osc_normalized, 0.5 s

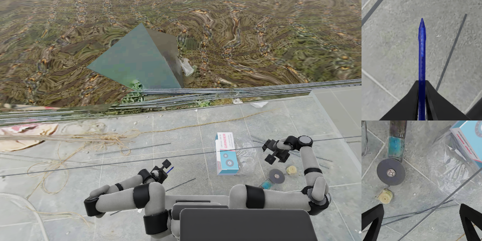R 380 -453 344, -1 1 -100, 67 75 0, 89. L 322 183 162, 34 -36 -87, -70 -71 1, 7. Camera -108 50 1405, 57 3 -82, 2 -100 -2

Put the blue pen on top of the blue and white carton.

[0.000, 0.000, 0.000, 0.000, 0.000, 0.000, -0.98, 0.060, -0.188, 0.000, -0.007, -0.004, -0.057, 1.00]
